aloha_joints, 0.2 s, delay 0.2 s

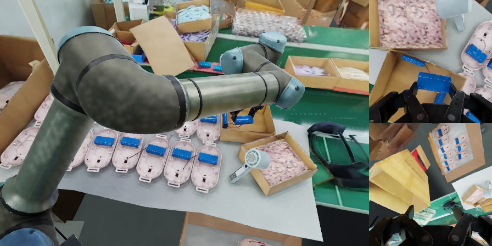R joints 45 -128 110 -95 -71 -41, 370 -362 428, 48 -2 -87, 0 100 -2, 87. L joints 76 -49 66 -101 -89 -76, 736 256 96, -11 5 -99, -88 47 12, 71. Camera 147 1 749, 48 45 -75, 69 -73 1
[1.319, -0.847, 1.145, -1.766, -1.559, -1.324, 0.81, 0.784, -2.234, 1.924, -1.658, -1.236, -0.718, 0.99]

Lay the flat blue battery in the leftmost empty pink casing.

[1.328, -0.859, 1.117, -1.734, -1.575, -1.513, 0.67, 0.784, -2.234, 1.924, -1.658, -1.236, -0.718, 1.00]
